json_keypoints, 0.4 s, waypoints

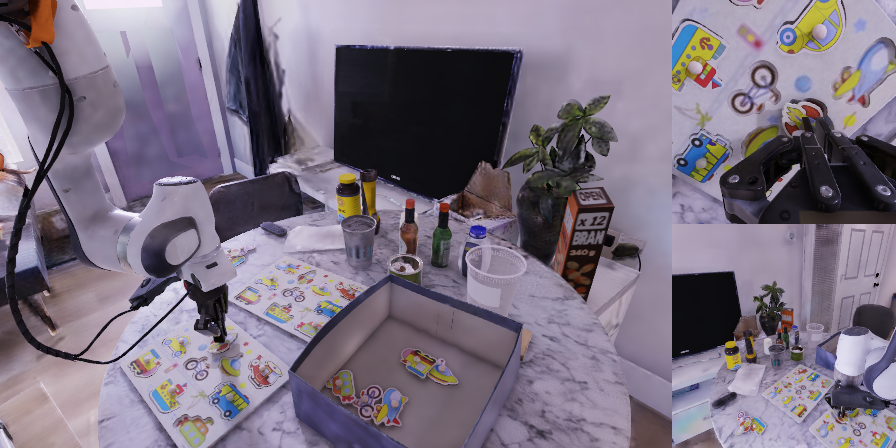R 418 163 34, -1 -1 -100, 80 60 -1, 11. Camera 147 -421 599, 66 58 -48, 64 -77 -6
{"arm": {"points": [419.7, 164.2, 154.1, 405.7, 154.2, 34.3, 430.4, 172.6, 33.8]}}

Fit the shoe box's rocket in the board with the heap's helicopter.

{"arm": {"points": [424.1, 167.6, 142.4, 416.0, 161.6, 22.5, 431.9, 173.8, 22.4]}}
